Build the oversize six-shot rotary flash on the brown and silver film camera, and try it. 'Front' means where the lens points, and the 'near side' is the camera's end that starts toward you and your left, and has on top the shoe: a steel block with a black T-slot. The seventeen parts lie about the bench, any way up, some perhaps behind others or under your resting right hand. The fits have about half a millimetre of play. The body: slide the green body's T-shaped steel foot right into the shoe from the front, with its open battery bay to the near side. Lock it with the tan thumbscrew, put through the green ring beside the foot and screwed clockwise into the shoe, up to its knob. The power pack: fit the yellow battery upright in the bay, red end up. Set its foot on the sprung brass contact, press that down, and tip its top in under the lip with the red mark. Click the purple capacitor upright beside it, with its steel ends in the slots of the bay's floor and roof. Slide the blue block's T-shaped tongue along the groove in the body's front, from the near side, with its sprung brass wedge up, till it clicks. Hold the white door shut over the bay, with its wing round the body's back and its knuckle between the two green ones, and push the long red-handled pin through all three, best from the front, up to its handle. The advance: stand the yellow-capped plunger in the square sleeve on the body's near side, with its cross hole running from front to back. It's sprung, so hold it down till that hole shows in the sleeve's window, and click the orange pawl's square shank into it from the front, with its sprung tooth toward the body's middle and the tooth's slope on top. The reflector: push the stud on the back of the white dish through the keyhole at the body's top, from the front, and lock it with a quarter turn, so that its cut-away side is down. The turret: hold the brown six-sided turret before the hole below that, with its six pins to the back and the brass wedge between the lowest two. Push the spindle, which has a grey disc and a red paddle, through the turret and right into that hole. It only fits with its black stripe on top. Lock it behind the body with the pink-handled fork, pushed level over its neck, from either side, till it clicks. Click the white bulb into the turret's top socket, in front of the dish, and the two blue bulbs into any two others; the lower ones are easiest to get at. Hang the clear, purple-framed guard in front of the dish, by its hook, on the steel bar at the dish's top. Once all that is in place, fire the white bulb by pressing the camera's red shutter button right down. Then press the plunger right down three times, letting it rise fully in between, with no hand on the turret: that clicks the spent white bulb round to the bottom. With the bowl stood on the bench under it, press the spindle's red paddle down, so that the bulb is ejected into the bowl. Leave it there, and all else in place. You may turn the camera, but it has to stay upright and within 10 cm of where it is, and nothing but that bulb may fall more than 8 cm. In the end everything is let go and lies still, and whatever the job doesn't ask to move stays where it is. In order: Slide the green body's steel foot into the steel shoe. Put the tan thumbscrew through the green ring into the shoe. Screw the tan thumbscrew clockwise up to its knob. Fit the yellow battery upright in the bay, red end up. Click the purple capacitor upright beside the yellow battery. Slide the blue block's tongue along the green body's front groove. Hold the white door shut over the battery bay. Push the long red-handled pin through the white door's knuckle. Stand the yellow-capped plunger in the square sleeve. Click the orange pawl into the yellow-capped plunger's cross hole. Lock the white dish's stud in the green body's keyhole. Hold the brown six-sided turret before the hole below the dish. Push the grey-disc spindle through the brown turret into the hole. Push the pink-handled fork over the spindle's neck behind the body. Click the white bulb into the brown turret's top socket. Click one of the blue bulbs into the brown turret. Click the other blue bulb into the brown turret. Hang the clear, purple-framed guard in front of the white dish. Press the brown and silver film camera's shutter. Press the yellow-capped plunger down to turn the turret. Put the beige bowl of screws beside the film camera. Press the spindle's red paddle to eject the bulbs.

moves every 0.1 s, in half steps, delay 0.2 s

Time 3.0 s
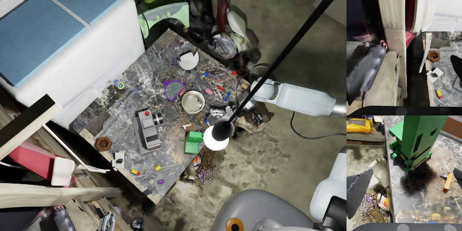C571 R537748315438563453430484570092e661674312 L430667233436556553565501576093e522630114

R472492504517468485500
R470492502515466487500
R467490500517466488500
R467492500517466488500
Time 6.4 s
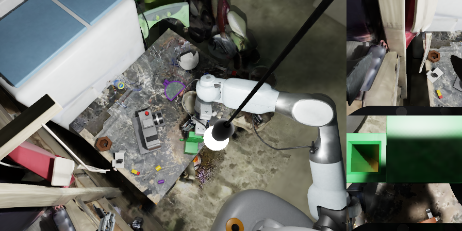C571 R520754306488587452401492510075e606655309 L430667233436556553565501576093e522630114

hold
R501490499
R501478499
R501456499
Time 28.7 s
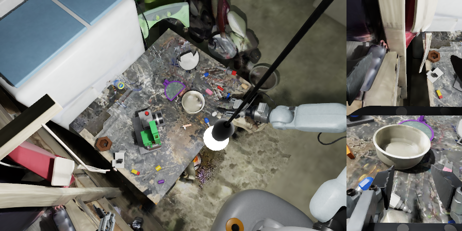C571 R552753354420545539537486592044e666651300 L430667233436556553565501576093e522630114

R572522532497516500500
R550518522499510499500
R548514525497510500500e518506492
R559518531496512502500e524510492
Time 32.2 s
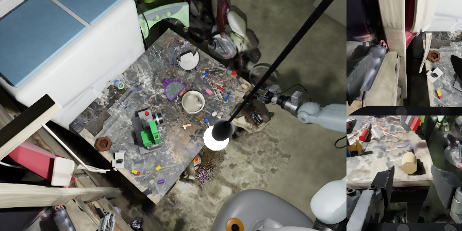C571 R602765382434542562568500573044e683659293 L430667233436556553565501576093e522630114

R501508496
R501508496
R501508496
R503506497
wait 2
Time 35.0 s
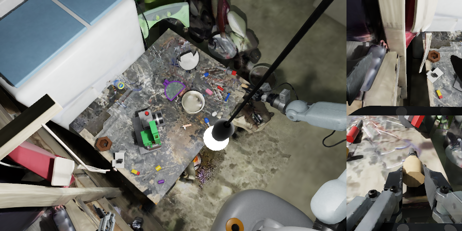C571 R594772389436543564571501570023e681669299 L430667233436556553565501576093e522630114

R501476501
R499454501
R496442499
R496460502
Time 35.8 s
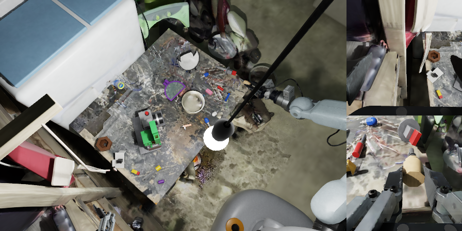C571 R595764389436543564571501570023e683664296 L430667233436556553565501576093e522630114

hold
R503498503503500497490e499496499
R512496511507500490490e494490500
R523494522512500481490e489480500
R535488533519500471490e480470501
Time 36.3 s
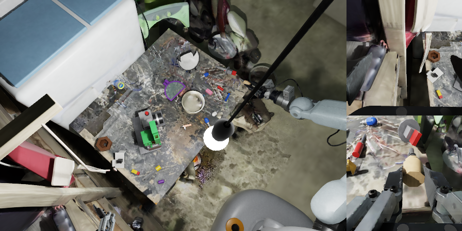C571 R595763390438543565571497570023e682662296 L430667233436556553565501576093e522630114

R541478544526498461490e470462502
R538464553533496457490e461454504
R527448559539492452490e449452507
R508436559544488448490e438450510
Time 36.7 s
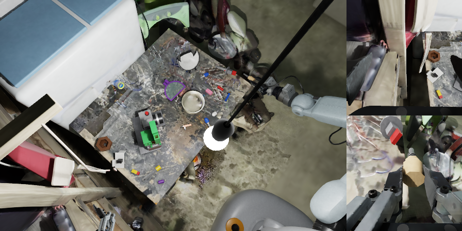C571 R603759398448546572566467568023e676655296 L430667233436556553565501576093e522630114

R479422557549482447490e427452514
R441412546556474449490e414456518
R402414529558468453490e402464523
R359424502558460459490e393474526
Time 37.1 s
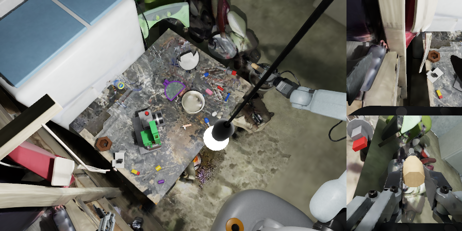C571 R599743409454535581537424554023e662646299 L430667233436556553565501576093e522630114

R321440472557452463490e386486528
R296464434553446470490e383500528
R282486397547440479490e381512528
R282512361541436486490e383526528
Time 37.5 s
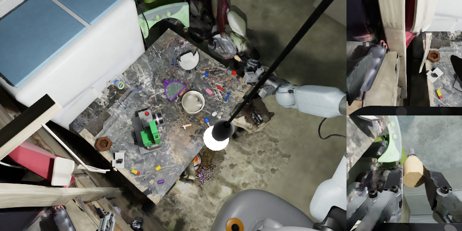C571 R565728404434516574501402522023e641643304 L430667233436556553565501576093e522630114

R295534333534434493490e389538525
R323548312523436499490e397546522
R354554305516440504490e407550517
R385552310510444507490e418552514
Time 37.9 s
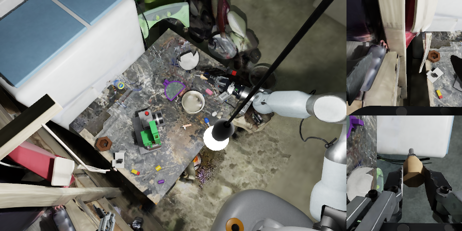C571 R523732370408505539492401494023e620649308 L430667233436556553565501576093e522630114

R418548327504452507490e432550511
R445538357502462507490e448544506
R464526392499472507490e461534504
R481516438499484504490e477524504
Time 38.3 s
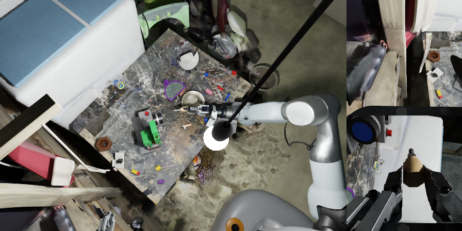C571 R504741332400498502502401488023e605658310 L430667233436556553565501576093e522630114

R492508479500494503490e490512502
hold
hold
hold
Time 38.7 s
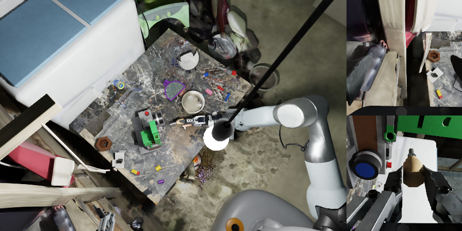C571 R503743327400496498504401488023e602661311 L430667233436556553565501576093e522630114

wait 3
R484516499
R469534498
R477526498e518532519
R482522499e529532522
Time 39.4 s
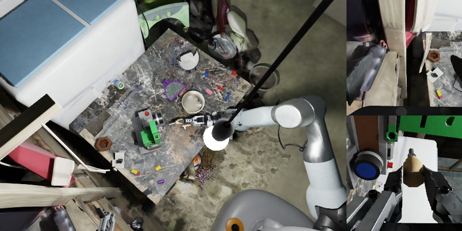C571 R499747326400496497504401488023e601664312 L430667233436556553565501576093e522630114

R482518508
R476524499
R484518502
R486510500e519518512
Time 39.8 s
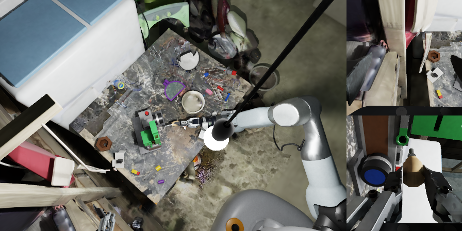C571 R495751326400496497504401488023e603670314 L430667233436556553565501576093e522630114

R486506498e524516512
R486500500
R486502498
R486506498
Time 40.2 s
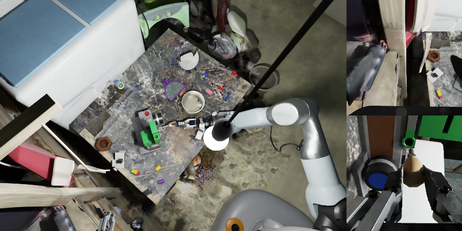C571 R493752326400496497504401488023e603673315 L430667233436556553565501576093e522630114

R486506498e506510505
R489504498e511510505
R496500502
hold
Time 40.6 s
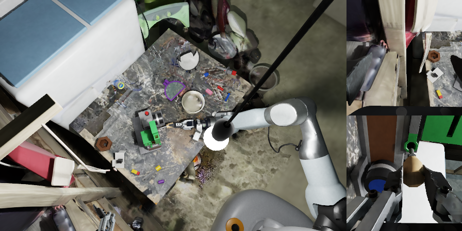C571 R490753325400496497504401488023e603674315 L430667233436556553565501576093e522630114

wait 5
R496500499
R490498496501500499490
R486498495
R489494495
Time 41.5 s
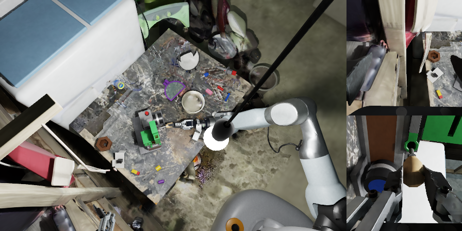C571 R489753325400497498503401488023e603675316 L430667233436556553565501576093e522630114

R493494496
R497496500
R497496500
R497496500
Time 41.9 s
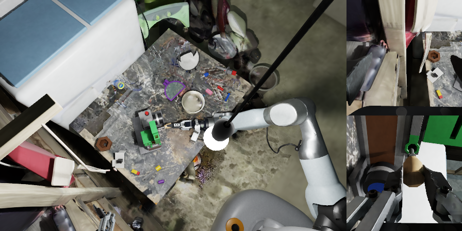C571 R488753325400497498503401487023e602675315 L430667233436556553565501576093e522630114

R499496499
R499496499
R499496499
R499496499
R499498499
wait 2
R494500497499498499490
R490500496
R489498498
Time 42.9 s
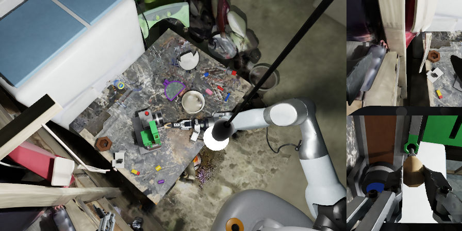C571 R487753324400497497503401488023e602675315 L430667233436556553565501576093e522630114

R489496498
R491498497
hold
hold
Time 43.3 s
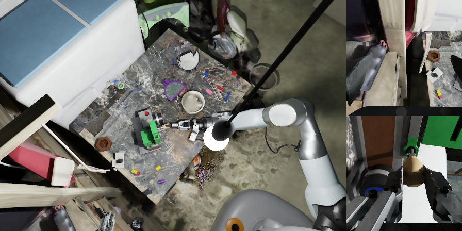C571 R485752324400497497503401488023e601674315 L430667233436556553565501576093e522630114

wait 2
R493502499
R487502496
R484500493
R486500495
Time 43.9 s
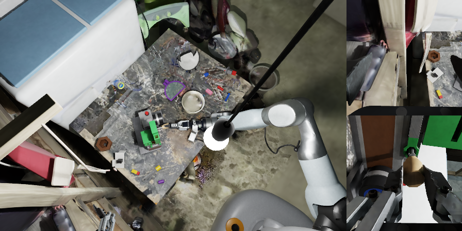C571 R484752324400497497503401488023e600675315 L430667233436556553565501576093e522630114

R490500496
R490500496
R487500496
R490500496
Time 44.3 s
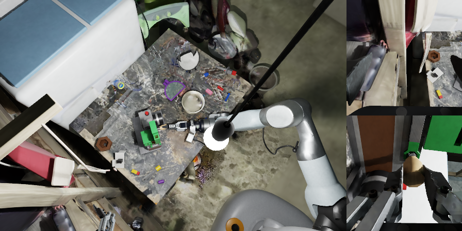C571 R482753323400497497503401488023e599675314 L430667233436556553565501576093e522630114

R494500497
hold
hold
hold
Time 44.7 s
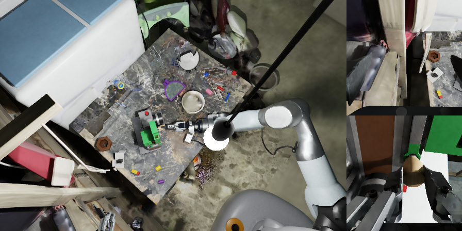C571 R480753323400497497503401488023e598675314 L430667233436556553565501576093e522630114

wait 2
R497500500
R497500500484500496490
R499500499467500491490
R497498497461500488490
R497498497463500487490
R497498497464500488490
R497498497463500490490
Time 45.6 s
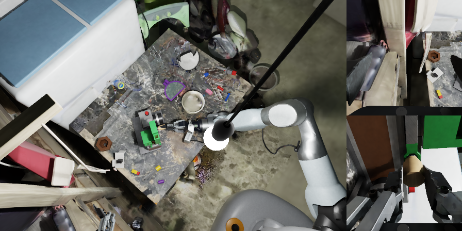C571 R480753323400504497496401513023e601673315 L430667233436556553565501576093e522630114

R499498499463500490490
R499498499464498488490
R497498497464498488490
R499498499464500488490
